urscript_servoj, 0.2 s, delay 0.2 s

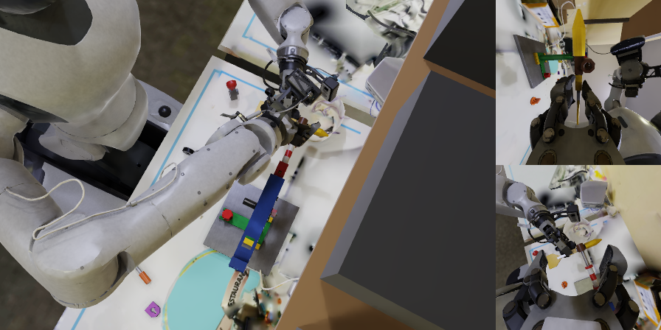R joints 24 -74 -27 -93 20 -1 18, 436 145 299, 21 75 -62, 93 -35 -10, 99. L joints 61 -36 -37 -79 -58 -33 -49, 409 165 204, 35 -94 2, -3 0 100, 12. Camera 508 -254 1199, -13 26 -96, 90 44 0
servoj([0.4115, -1.2831, -0.4762, -1.6281, 0.3473, -0.0100, 0.3064]) # right
rq_move(45) # right
servoj([1.0617, -0.6324, -0.6444, -1.3853, -1.0163, -0.5845, -0.8591]) # left
rq_move(230) # left

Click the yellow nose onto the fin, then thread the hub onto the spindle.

rq_move(43) # right
servoj([1.0623, -0.6422, -0.6425, -1.3932, -1.0059, -0.5810, -0.8433]) # left
rq_move(255) # left
